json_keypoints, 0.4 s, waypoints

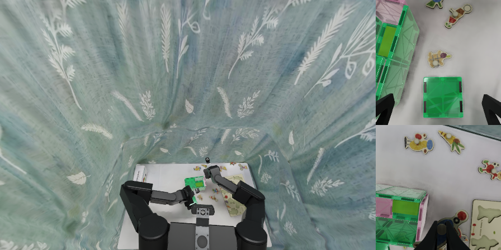R 440 -85 142, 27 7 -96, 32 -95 2, 9. L 276 33 95, 23 -49 -84, -92 -40 -2, 97. Camera -60 57 1300, 65 3 -76, 5 -100 0
{"right": {"points": [408.6, -93.0, 257.5, 435.7, -70.9, 141.8, 445.1, -98.7, 142.4]}, "left": {"points": [249.4, 91.0, 196.1, 222.6, 9.3, 93.8, 330.3, 56.1, 95.7]}}

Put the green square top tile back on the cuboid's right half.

{"right": {"points": [394.7, -32.2, 262.4, 407.5, -16.0, 143.8, 415.8, -34.2, 143.9]}, "left": {"points": [233.9, 103.9, 161.8, 208.0, 19.8, 61.2, 314.9, 69.2, 61.2]}}
